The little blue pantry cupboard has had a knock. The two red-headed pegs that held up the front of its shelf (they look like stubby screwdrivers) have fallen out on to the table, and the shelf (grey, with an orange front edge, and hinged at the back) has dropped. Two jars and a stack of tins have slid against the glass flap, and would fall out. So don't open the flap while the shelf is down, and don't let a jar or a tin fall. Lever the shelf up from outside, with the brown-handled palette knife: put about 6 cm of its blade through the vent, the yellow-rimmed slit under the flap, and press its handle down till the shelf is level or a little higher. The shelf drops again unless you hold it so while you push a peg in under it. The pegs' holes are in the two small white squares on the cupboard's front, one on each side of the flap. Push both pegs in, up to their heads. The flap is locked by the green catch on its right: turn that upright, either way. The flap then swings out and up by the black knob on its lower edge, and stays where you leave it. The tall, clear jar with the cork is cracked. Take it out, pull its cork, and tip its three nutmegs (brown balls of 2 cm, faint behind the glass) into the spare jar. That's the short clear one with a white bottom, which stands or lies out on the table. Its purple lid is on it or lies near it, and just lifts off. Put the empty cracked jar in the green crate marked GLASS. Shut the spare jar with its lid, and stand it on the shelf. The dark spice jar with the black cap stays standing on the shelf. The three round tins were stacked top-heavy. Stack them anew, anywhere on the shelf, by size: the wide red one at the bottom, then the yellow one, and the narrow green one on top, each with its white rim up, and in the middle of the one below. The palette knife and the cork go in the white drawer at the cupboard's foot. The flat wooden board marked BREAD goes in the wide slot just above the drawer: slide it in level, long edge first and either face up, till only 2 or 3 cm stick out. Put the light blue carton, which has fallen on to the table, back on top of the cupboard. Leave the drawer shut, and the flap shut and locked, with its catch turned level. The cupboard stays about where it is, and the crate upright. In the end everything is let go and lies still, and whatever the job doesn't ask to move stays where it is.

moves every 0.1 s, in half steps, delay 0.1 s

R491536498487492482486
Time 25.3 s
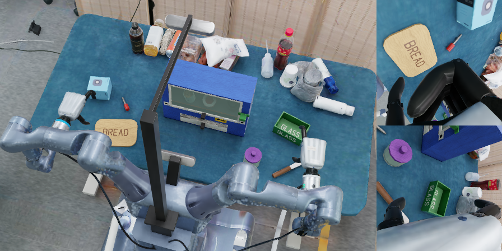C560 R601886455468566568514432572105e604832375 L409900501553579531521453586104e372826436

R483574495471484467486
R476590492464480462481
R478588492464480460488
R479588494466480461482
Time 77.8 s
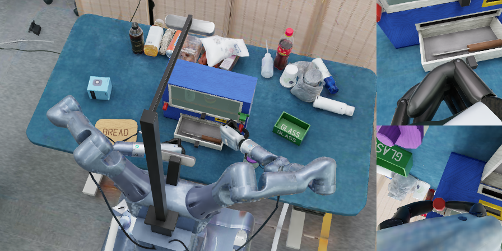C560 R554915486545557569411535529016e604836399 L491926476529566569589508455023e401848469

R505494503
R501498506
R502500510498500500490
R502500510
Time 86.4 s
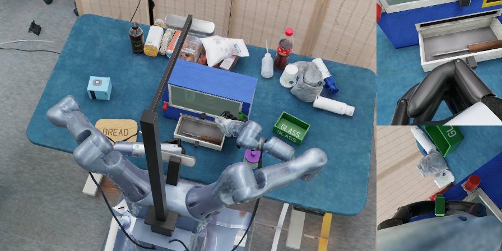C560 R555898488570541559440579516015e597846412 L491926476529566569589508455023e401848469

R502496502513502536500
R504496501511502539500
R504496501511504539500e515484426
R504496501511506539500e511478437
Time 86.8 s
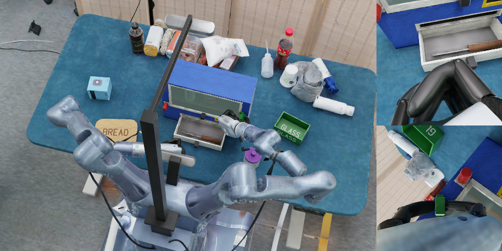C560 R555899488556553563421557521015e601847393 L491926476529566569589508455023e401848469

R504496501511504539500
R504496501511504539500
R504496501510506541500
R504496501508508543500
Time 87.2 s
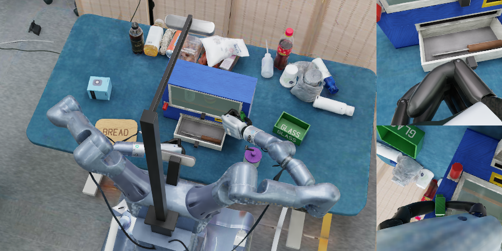C560 R555899488543558569411539523015e601848384 L491926476529566569589508455023e401848469

R504496501508508543500
R504496501508506543500
R504496501510504543500
R502496502510504541500
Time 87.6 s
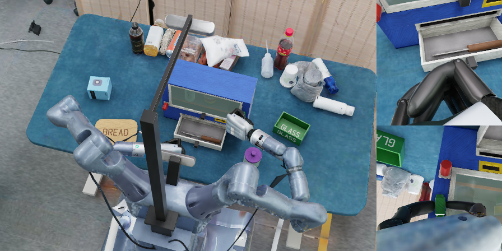C560 R554899488525564573404508526015e591862377 L491926476529566569589508455023e401848469

R502494502505504526500
R504494501502504510500
R504496501
R504496501
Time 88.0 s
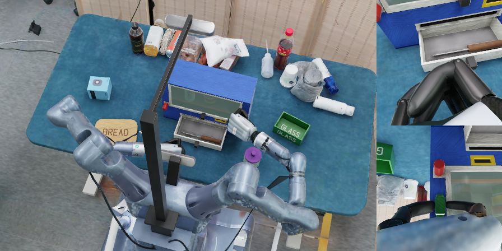C560 R554899488520564574404499527015e587867376 L491926476529566569589508455023e401848469

R504496501
R504496501
R504494501
R504496501
R504496501
R504496501500502502520
R504496501500502502520
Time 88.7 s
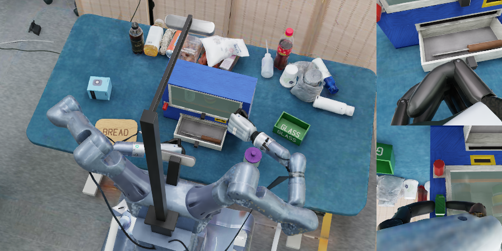C560 R555898489520564574404498528017e587867376 L491926476529566569589508455023e401848469

R502498500498502502511
R497504496
R497504496
R497506496
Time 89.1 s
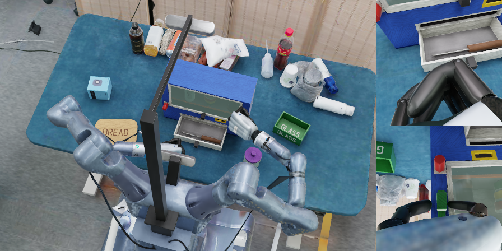C560 R555897489520564574404497529024e586867375 L491926476529566569589508455023e401847469

R497506496
R497506496
R497506496
R497506496
R499504496
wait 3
R494502481 L475500472496506499500
R489500463 L449500444491512498500
R475506462504500497500 L460502461496510499500
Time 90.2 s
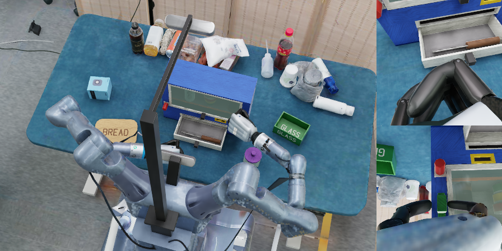C560 R554898485520565574404497529024e584868373 L486926470533568566587505451023e400847468

R465512466508500497500 L486500490
R431530492517500495500
R404544520527500491500
R386550533529500493500
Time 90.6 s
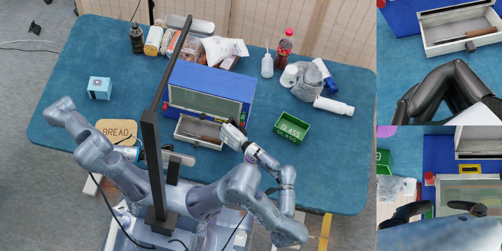C560 R544902483523555580404499528024e576873368 L485926469534568565586505450023e399846468

R389550537529500493500e414552528
R410540531522500496500e443532531
R433530524514500499500
R446522526514502499500
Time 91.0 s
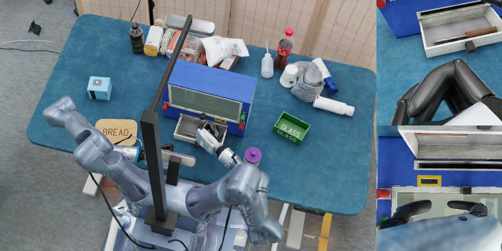C560 R524912490526535590404501528024e562883374 L485926469534568565586505450023e399846468

R445524524512500500500
R461520532508500501500
R479514539504500501500
R493504538
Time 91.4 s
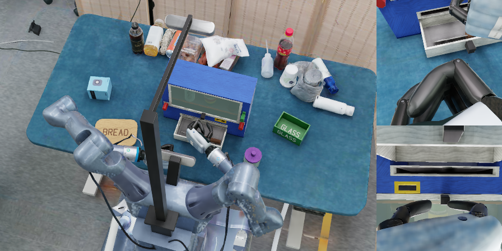C560 R517916496528528592404501529024e563884383 L485926469534568565586505450024e399846468

R500500535
R505496526
R501496518e517494527
R498496509502500502472e516494519
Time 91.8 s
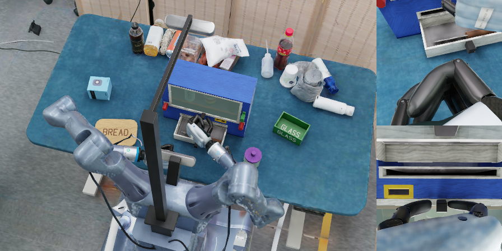C560 R518916501528528592404500529024e565884389 L485926469534568565586505450024e399846468

R498502502500500502472
R500502502498500500488
R500500502498500500488
R500502502500500500488
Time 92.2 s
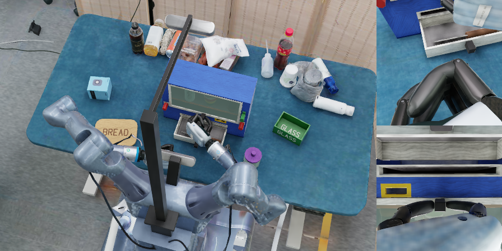C560 R518916501527528592404500528016e566883391 L485926469534568565586505450024e399846468

hold
hold
hold
hold
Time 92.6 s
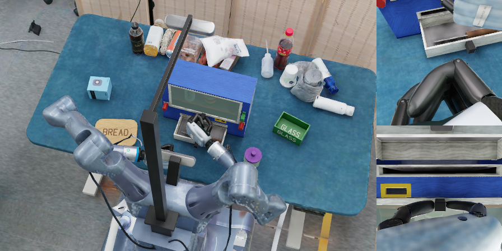C560 R518916501527527592404500528016e567883390 L485926469534568565586505450024e399846468

R499500496494500501490
R496500491490500502490
R494498479485500505490
R491496471479500506490
R488492459471500507490
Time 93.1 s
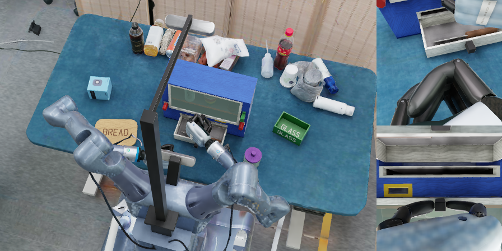C560 R517916499526536589404500529016e570881388 L485926469534568565586505450024e399846468

R487488454465500508490
R488486459471498507490
R492486469479498506490
R493488473481498506490
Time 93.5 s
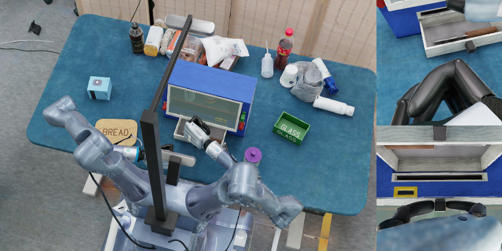C560 R514913490523558578404499529017e581874386 L485926469534568565586505450024e399846468

R493488473480498504490
R493484473478500504490
R493484475478500504490
R494484477480498504490
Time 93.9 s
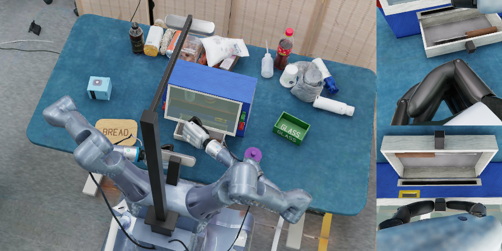C560 R513911486520569569404499529017e587869389 L485926469534568565586505450024e399846468

R494482477481498506490
R494480477481498506490
R494480477478498504490
R494478479478500504490
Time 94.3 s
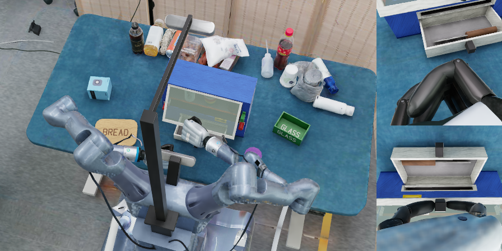C560 R511907480516581556404499528017e594861395 L485926469534568565586505450024e399846468

R494478479480500504490
R494478481481498506490
R497476482481498506490
R497476482481498506490
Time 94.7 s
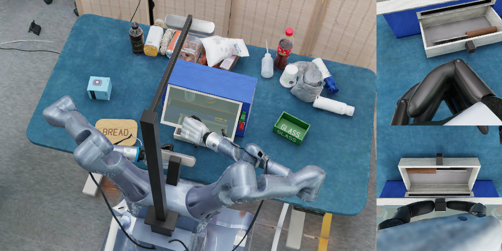C560 R510903477512589543404499529017e598851403 L485926469534568565586505450024e399846468

R497474482480498504490
R497474484480500504490
R497474484480500504490
R497474486480498504490
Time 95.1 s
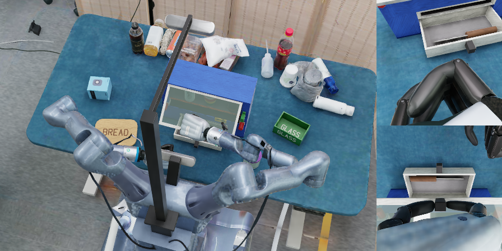C560 R509897473508595529404499529017e600839410 L485926469534568565586505450024e399846468

R497472486481498506490
R498472488481498506490
R498472490480498504490
R498472490482498503490
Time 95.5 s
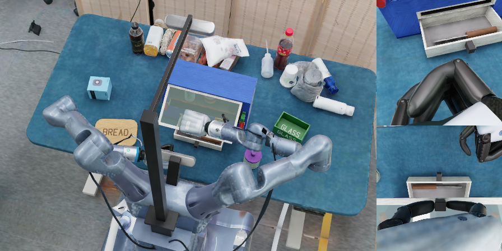C560 R509893471504599516404499529017e600825415 L485926469534568565586505450024e399846468

R498470490482500503490
R499470492481500506490
R499470494481498506490
R499470494481498506490
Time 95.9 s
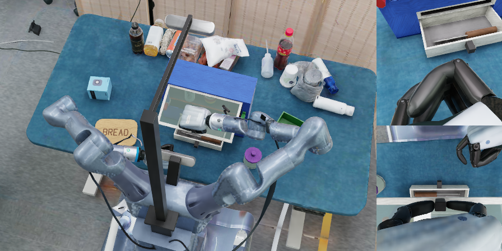C560 R508886469499600499404499529017e593804420 L485926469534568565586505450024e399846468

R499468494482498503490
R501468496482498503490
R502470498485496505490e464458503
R502470498485496505490e472470503
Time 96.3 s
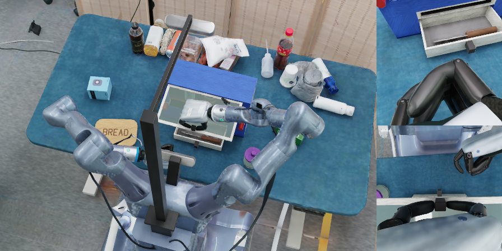C560 R508880469494599484405499530017e584789423 L485926469534568565586505450024e399846468

R502470498484496503490
R502458502479496506490
R503448506473496507490
R504444509477494506490
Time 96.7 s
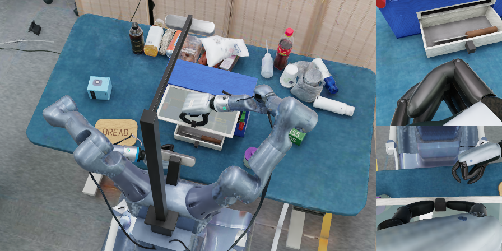C560 R508871469489594467405500531017e577784425 L485926469534568565586505450024e399846468

R505446513481494506490
R506446519481496506490
R508448521481496506490
R509450527483496505490e490524532
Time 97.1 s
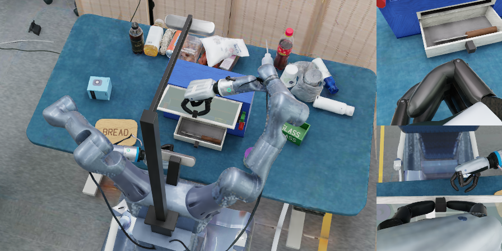C560 R509862473486587454405500530017e573784428 L485926469534568565586505450024e399846468

R509454529483496505490e489534539
R507462527485496507490
R506470523487498506490
R505480517491498504490
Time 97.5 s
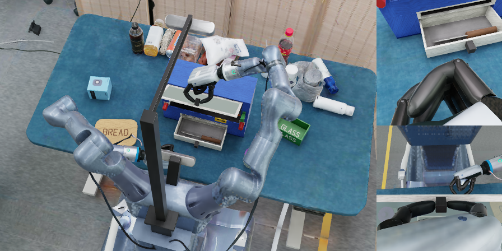C560 R511852480482579442404500529017e570790436 L485926469534568565586505450024e399846468

R503484514492498503490
R501492506
hold
hold
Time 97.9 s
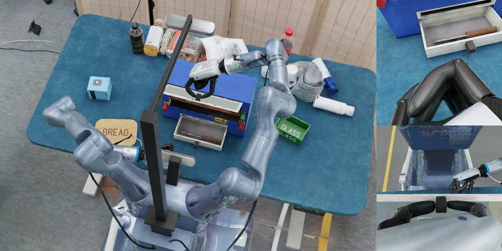C560 R512851482481577439404500529017e568794440 L485926469534568565586505450024e399846468

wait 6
R500498498500498500517
R500498498500498500517
R498498498500500500511
hold
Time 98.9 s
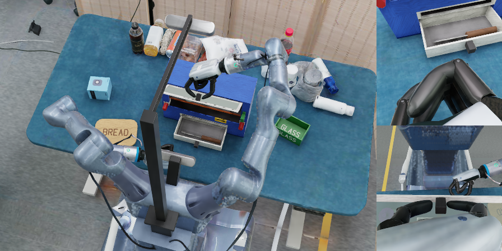C560 R512850481481577439404499528023e568794440 L485926469534568565586505450024e399846468

hold
hold
hold
hold
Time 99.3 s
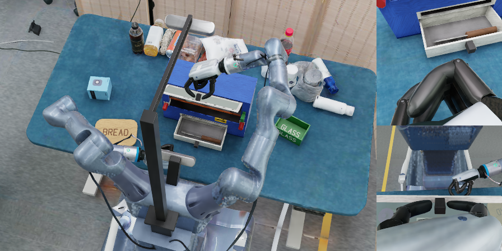C560 R512850481481577439404499528023e568795440 L485926469534568565586505450024e399846468

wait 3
R504486511
R509472525
R513476494509500496500
R518486456517500493500
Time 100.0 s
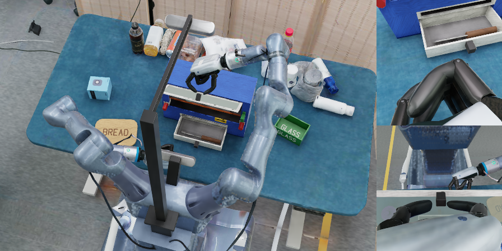C560 R513847484482578440404500529023e567794439 L485926469534568565586505450024e399846468

R524488443521506492505
R524498445521508494500
R524502443519508494500
R524502445519506494500
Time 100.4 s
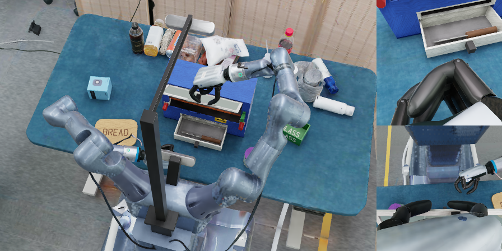C560 R517846470486588454405500530024e574779419 L485926469534568565586505450024e399846468

R544518429529508491505
R564536415539510489505
R561538432531512492505
R548534461521512494500
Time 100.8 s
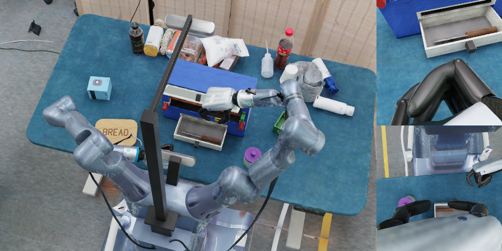C560 R527852455491597478405499533026e577772398 L485926469534568565586505450024e399846468

R544536474519510494505
R543536470517508495500
R544540476515510495500
R542544484517510495500
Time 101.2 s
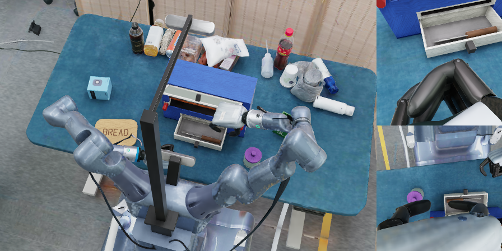C560 R536860450496600494407499536027e577770389 L485926469534568565586505450024e399846468

R542546486517510495505
R542548484516510497505
R539550489516512497505
R538552495515514495500
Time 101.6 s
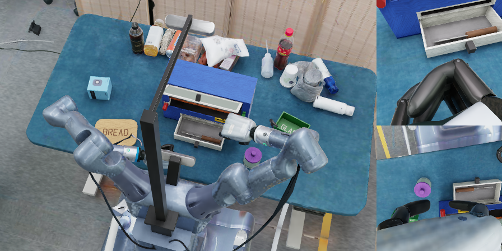C560 R544868449501600508408498539029e579772389 L485926469534568565586505450024e399846468

R536554499515514495500
R536556499515512495500
R531556502513514494505e554552504
R528556509515516491505e556562496
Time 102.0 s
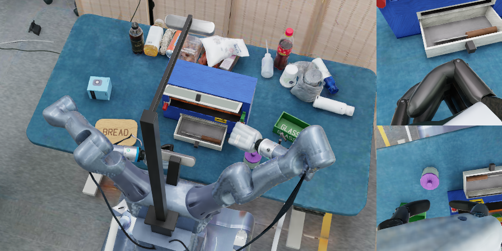C560 R552880450510597524411498545030e588781393 L485926469534568565586505450024e399846468

R528558511517516491505
R528560509515516493500
R521558514515518491500
R517558517516520489500
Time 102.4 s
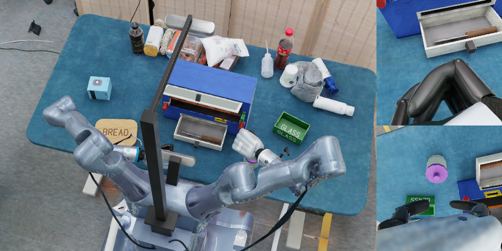C560 R558891454523590536416501553031e599797392 L485926469534568565586505450024e399846468

R511558516517520491505
R513558516517520491505
R509554517516520489500
R503552514516522487500
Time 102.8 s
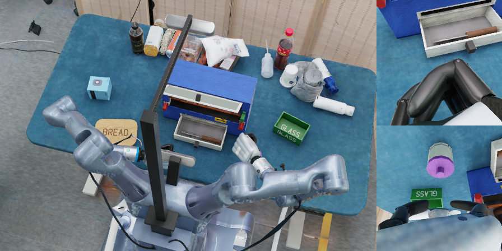C560 R561901457536582544421502562033e605816389 L485926469534568565586505450024e399846468

R500550512516522489500e489630451
R500550512516522489500e475626452
R498566513524528477500
R490580512531536472500
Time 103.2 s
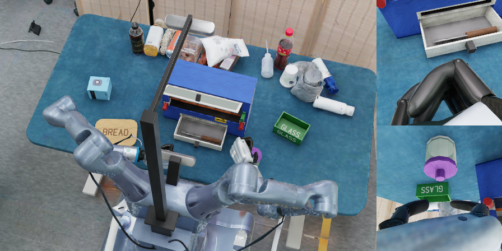C560 R563912461558565549433503575033e600845380 L485926469534568565586505450024e399846468

R484552503518524487500
R490514500506508501500
hold
hold
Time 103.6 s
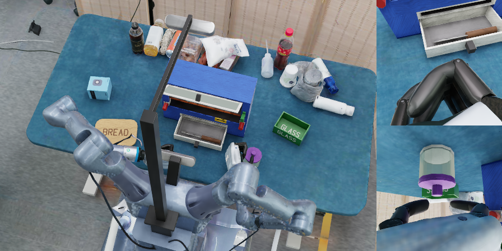C560 R561919462566557548441500581033e591863376 L485926469534568565586505450024e399846468

hold
hold
R523494514
R546486530
R539500525
